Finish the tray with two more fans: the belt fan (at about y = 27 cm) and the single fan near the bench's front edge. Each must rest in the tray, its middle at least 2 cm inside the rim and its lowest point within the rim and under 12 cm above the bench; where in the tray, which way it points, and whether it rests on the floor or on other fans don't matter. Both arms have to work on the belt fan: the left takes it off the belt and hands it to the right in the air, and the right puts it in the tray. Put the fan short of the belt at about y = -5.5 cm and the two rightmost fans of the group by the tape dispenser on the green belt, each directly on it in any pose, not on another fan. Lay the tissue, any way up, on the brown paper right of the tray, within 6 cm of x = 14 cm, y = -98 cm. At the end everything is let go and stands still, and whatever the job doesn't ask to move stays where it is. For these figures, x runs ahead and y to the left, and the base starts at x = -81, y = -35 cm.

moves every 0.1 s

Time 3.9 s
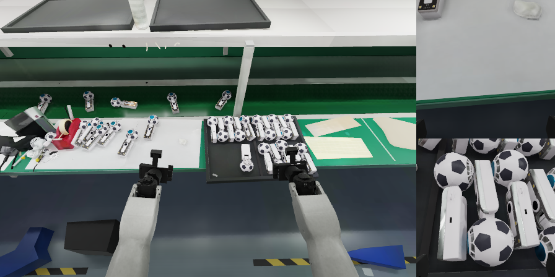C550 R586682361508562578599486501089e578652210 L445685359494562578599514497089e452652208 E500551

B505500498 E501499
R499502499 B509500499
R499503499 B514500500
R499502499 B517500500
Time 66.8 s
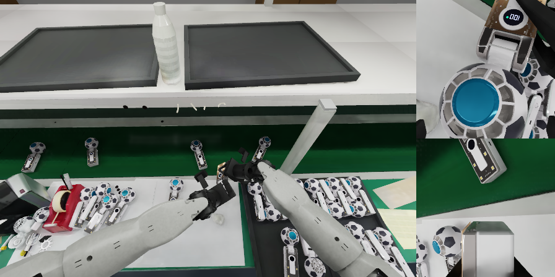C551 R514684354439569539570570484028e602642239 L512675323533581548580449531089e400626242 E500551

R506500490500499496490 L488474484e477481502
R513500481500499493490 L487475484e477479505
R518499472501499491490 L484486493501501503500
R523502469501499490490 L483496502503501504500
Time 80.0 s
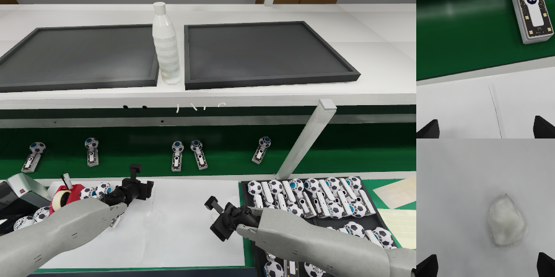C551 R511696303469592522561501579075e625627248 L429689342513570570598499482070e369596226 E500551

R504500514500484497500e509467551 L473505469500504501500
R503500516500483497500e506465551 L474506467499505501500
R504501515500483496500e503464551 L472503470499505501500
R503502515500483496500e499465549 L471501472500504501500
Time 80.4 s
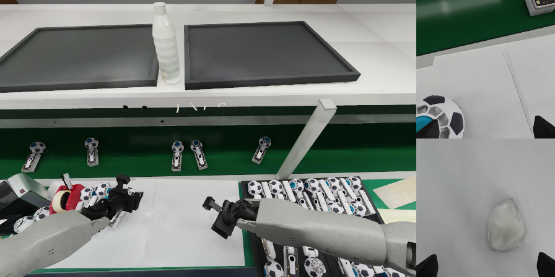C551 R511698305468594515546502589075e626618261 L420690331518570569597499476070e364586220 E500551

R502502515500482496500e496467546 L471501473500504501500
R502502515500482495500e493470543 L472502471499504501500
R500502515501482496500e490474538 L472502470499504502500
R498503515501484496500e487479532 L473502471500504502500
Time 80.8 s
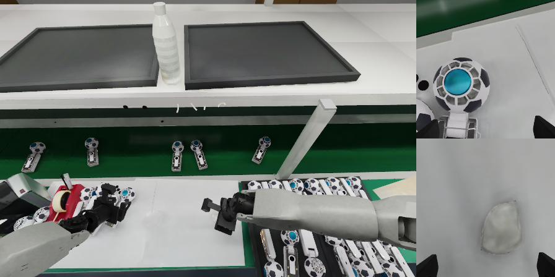C551 R512700307471596506524501597075e624609274 L410690320521570568596499470070e360577216 E500551

R498504514501487495500 L473502471500504501500
R497501509501493498500 L483503482
R497506503500494497500 L483505485499502501500
R499511500499494496500e489506503 L484505485
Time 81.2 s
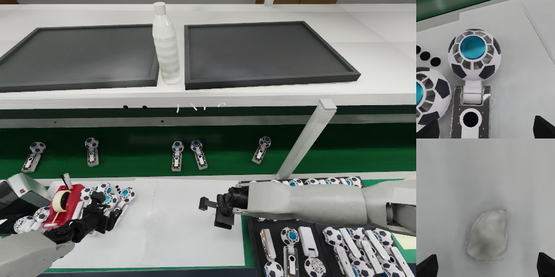C551 R511702310476597503512500599075e620606281 L404691314524570567594499467070e358571213 E500551

R502514501499494495500e489508500 L484506483
R498507501500498498500 L486506486
R500510495499499497500 L490505491
R501511496499500497500 L492505493500501500500
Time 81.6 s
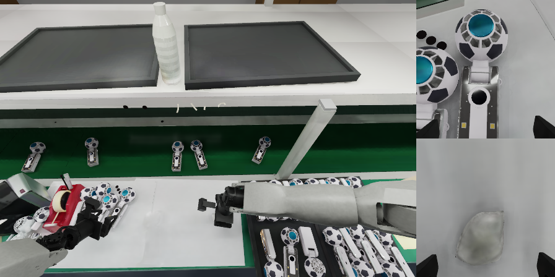C551 R511705312480598503509499600076e617608281 L400693309525570567594499466070e357569212 E500551

R501510497499500497500e494510495 L492506492
R501508497e496511493 L490506491
R501509495499500498500 L493505492
R502509495499500497500 L493504493
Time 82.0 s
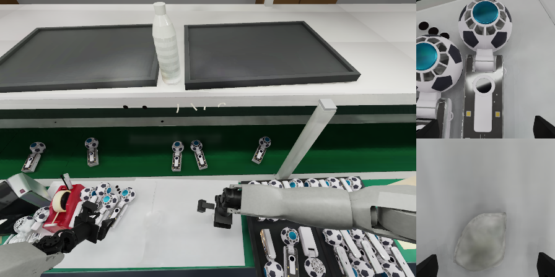C551 R511708311483599502509499600076e615611280 L397695307525571566594499466070e357569212 E500551

R500507498 L493504493
R499506498499500498500 L493504493
R501505498 L495503495
R501503498 L497502497
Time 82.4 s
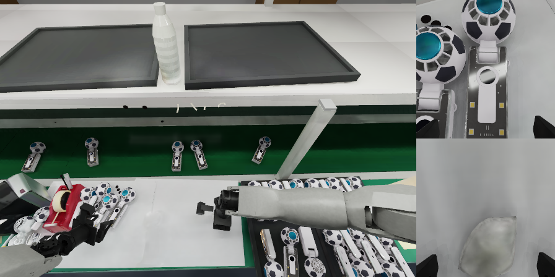C551 R511710310486599501508500600076e613611281 L396696305525571566594499466070e357568211 E500551

L498501498
L498501498
L498501499
hold
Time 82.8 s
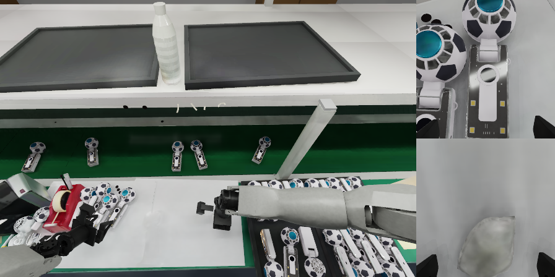C551 R511710310486599501509500600076e613611281 L396696305525571566594499466070e357569212 E500551

hold
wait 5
R500500499 L504510508500501500495
R500500498 L508520516500502500495
R499500497 L513527522500501500493
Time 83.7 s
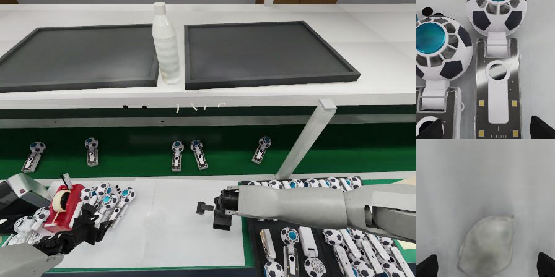C551 R511710310486599501509500600076e613611281 L395701307524572565593501464064e359574212 E500551

R499500498 L518525526501501499493
L515519522501500499493
L508516516500499500493
L506511510499500500493
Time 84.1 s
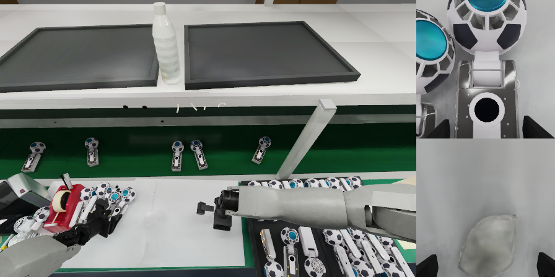C551 R511710310486599501509500600076e613611281 L400709314526571566593500464052e362584215 E500551

L504507508500500500493
L503502507500500499493
L502500505500499499493
L503499504500499500493
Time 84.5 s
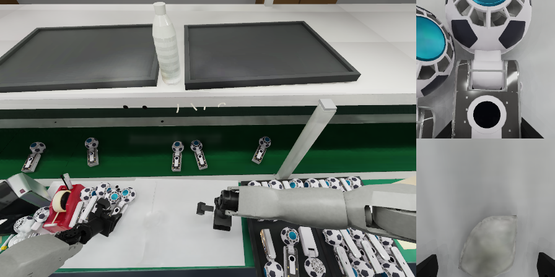C551 R511710310486599501509500600076e613611281 L400710315526571565593500463043e363586215 E500551

L502499503500500500493
L502499503500500500495
L502499503500500500495
L503488502501500500507
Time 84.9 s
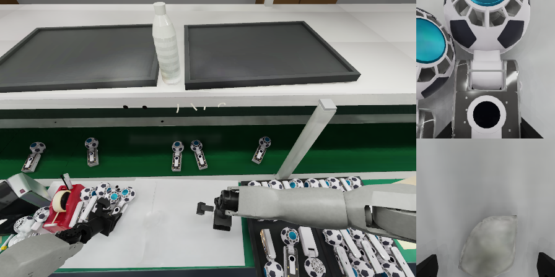C551 R511710310486599501509500600076e613611281 L400710316525571565593500464042e363585215 E500551

L502478502
L501467502
L495463503
L496465511500497501500
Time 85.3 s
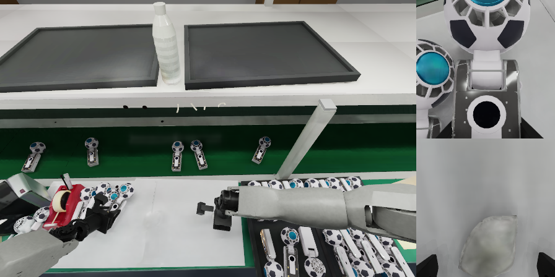C551 R511710310486599501509500600076e613611281 L401699316525571565593500464042e360579215 E500551

L500469519500495500500
L504479530501494500500
L508488535502493499500
L509497536501492499500
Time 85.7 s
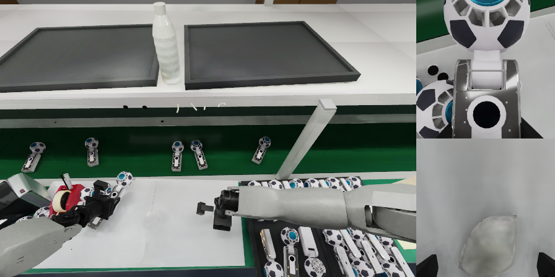C551 R511710310486599501509500600076e613611281 L401692327518571568596500474042e361579217 E500551

L510502536501492499500
L509502537501492500500
L509501538501492499500
L510500538501492499500e517533512
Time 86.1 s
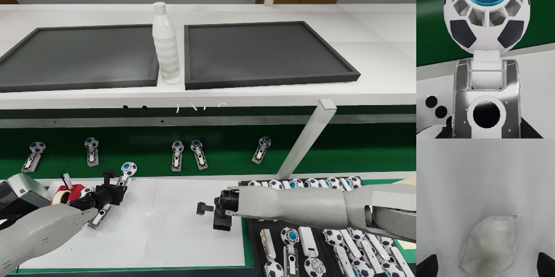C551 R511710310486599501509500600076e613611281 L404693341510572569599500485042e365590222 E500551

L508501538501492499500e519533512
L510505535501492499500
L511511529499492500500
L511505534500492499500
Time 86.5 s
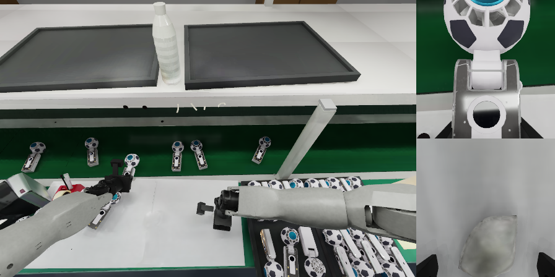C551 R511710310486599501509500600076e613611281 L406697353501572569600501497042e373601228 E500551

L510498540502492499500
L508497541502491499500
L508500539501491499500
L510501538501492499500
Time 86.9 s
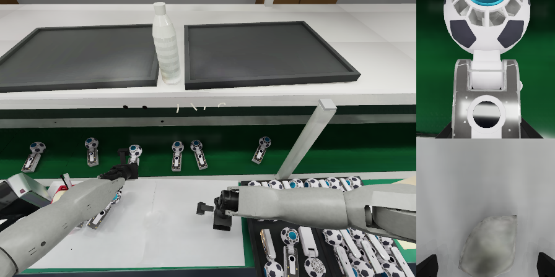C551 R511710310486599501509500600076e613611281 L408697368493572569600501509042e382610237 E500551

L511500538501492500500
L509504537501492500500e533524525
L509508536502492499500e536523525
L509518525501495499500
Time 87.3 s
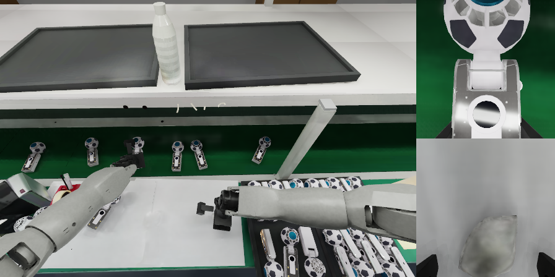C551 R511710310486599501509500600076e613611281 L410700381485571569598500520042e393618246 E500551

L509522514500498499500
L504519510501498500500
L500508507
R500503500 L499505505
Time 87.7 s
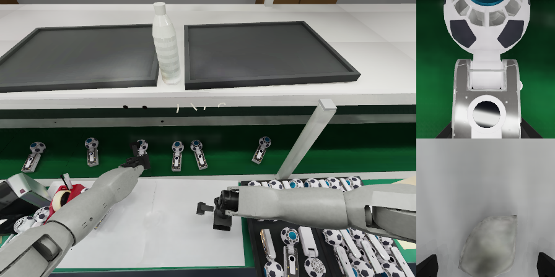C551 R511710310486599501509500600076e613611281 L412708383484572568597500522042e400622250 E500551

R500506500 L500505504
R500507499e499509492 L498507503
R501507498e500510490 L501507503
R501508495 L502506503
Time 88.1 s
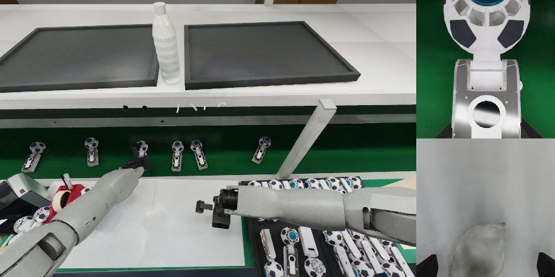C551 R510711311485599503508499600076e612613279 L412711383484572568597500523042e402623251 E500551

R503509494 L501504504
R502507498 L500504503
R501506499 L500504503
R500504499e500506493 L500501503
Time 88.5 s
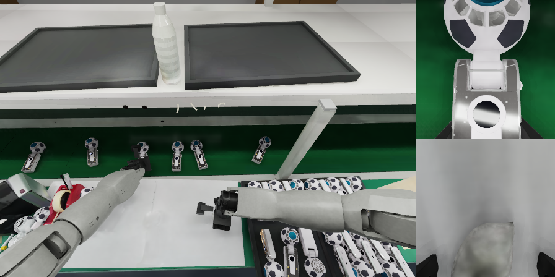C551 R511713311486599502509499600076e612614279 L412714384484571568597500523042e403624252 E500551

R500503498e501506493 L500498503
R501504496 L500498502
R503503495 L500498502
R503502498 L499499501
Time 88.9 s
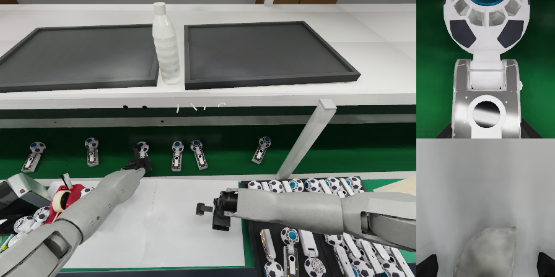C551 R510713311485599502508499600076e612615277 L412714384484571569597500523042e404624252 E500551

R502501499 L500499501
hold
hold
R500502500500500500495 L500499500500500500528
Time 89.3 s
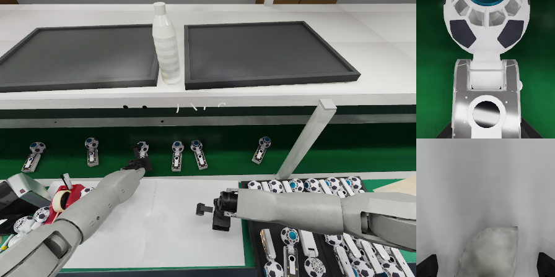C551 R510713310486599502508500600075e612615277 L412713384484571569597500523047e404624252 E500551

R500504500500500500495 L500499501500500500528
R500503500500500500495 L500500500499500500518
R501503501501500500495
R502503501501500500495 L502493493
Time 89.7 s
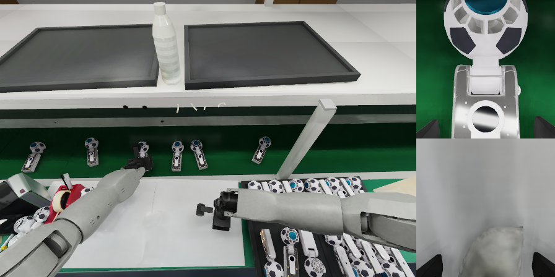C551 R510714309485599500509501600067e612616277 L412712385484571569597500523070e403623252 E500551

R502503502501500500495 L503484487
R501503503502500500495 L504476483
R501503503502500500495e500506493 L498475478
R502503504502500500495e500506493 L497475476
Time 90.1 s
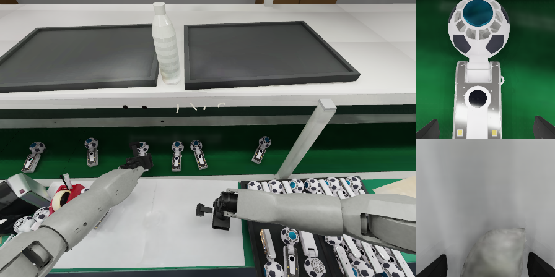C551 R510714309485599500509501600060e612616276 L414702380484570569597500523070e396621246 E500551

R502503502502500499495 L499475475
R502503501501500500495 L498478472499502500500
R502502502501500500495 L495481469499503500500
R502502503502500499495 L488488465499504501500e475485470
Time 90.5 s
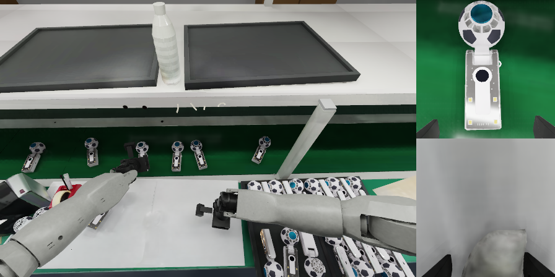C551 R510714309485599500509502600053e612617276 L414692370487570570598499520070e386615237 E500551

R502502504502499499495 L485493464499505501500e475483469
R502502505502499499495 L484501462498507501500
R503502506502500500495e501505493 L483505461498507501500
R503502506502500500495e501506492 L479504464499506501500
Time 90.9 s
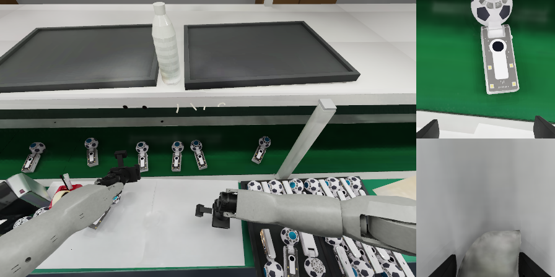C551 R509714309485599500508501600046e612617276 L409690358493570571599499511070e377607227 E500551

R504503503502501499495 L479505465499506501500
R503502501501500499495 L480505465499506501500
R503502502501499499495e501502497 L481506464499507501500
R503502503501500499495e501505494 L480506464499507501500
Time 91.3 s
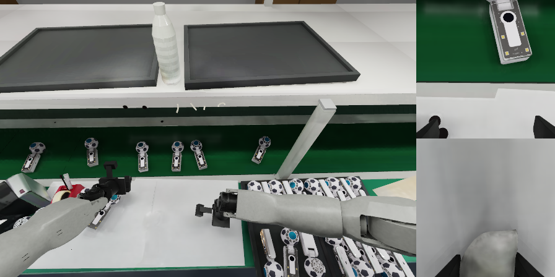C551 R509714309485599500508501600039e612617275 L403691345500570572600499502070e369597220 E500551

R503503502501500499495 L479505464499507502500
R503502504501500499495 L480504464499507501500
R503502504502500499495 L481504465498507501500e487475483
R503502504502500500495e501503496 L480505465498506501500e489475484
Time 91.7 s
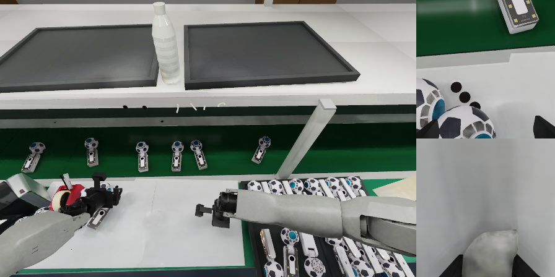C551 R509714309485599500509502600036e612617275 L396692334506570571600499492070e363587214 E500551

R503502505502500499495e501503496 L481506463499506501500
R504502504502500499507 L481509460498507501500
R503502505e501502497 L480506463498507501500
R503502504e501504495 L480503466499507501500
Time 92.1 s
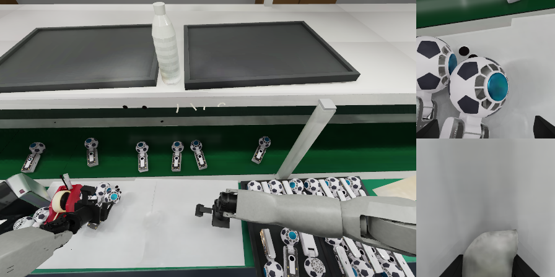C551 R509714309485599500509502600035e612617275 L390694320514570570598499482070e360577210 E500551

R504502504 L479503466499507502500
R504496504502500501500 L479504465499506502500
R503490504502500502500 L479505465499506501500
R503486503501500503500 L481505468499506501500
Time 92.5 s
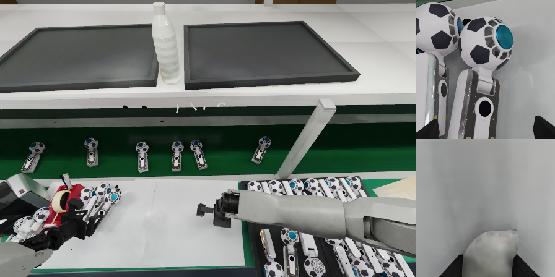C551 R511713310484599502509499600036e613617275 L384694308520570569596499473070e357568209 E500551

R500484501499500504500e510499494 L483504473499505501500
R496484500499499504500e507500495 L487503478499504501500
R496490498 L491501486
R497494494 L492501489499502501500
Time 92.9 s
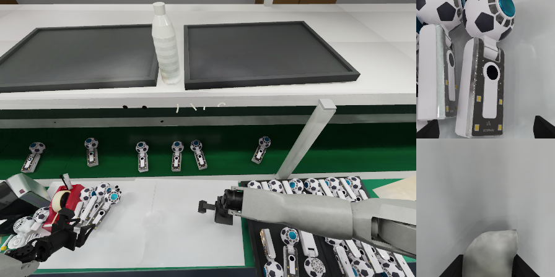C551 R511709311481598503509498600036e616617273 L380695301523570567595500468070e356564209 E500551

R497494496 L493501489
R497493497499500502500 L492502488500502500500
R497493498 L493503488
R498494497 L494503490499502501500
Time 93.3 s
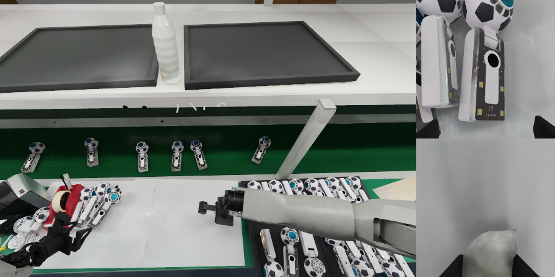C551 R511709310481598503509499600035e617617273 L378696298525570567594500466070e356562209 E500551

R497494498 L495501491
R496493499 L494500491
R496493499 L494501491499501500500
R496493499 L496502493
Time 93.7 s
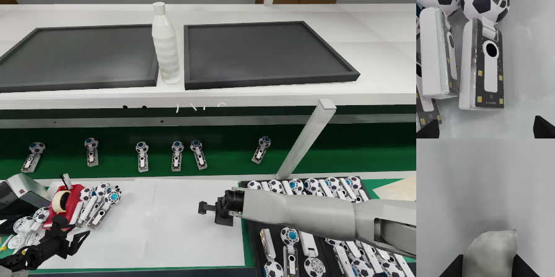C551 R511708310480598503509499600035e617617273 L377696296526571566593500464070e356561209 E500551

R497494499 L497501497
R498495500 L498500498
R498495500 L498501498
R497495500 L499500498
R497496500 L499501499
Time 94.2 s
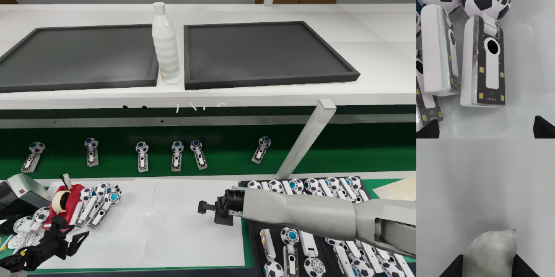C551 R511707310480598503509499600035e617616273 L376696295526571566593500464070e356561209 E500551

R499498499
hold
hold
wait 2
L503501504502500506495
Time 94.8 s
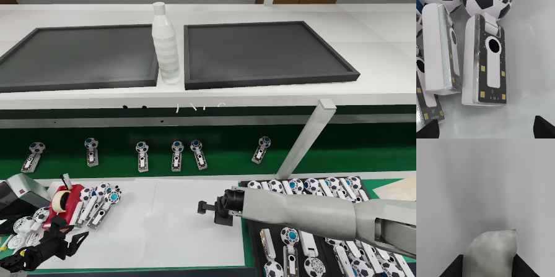C551 R510707310479598502509499600035e617616273 L375696295524571566593502464069e356561209 E500551

L507502508503499511495
L515503512503499513495
L519504514504499514495
L519503517505499516495
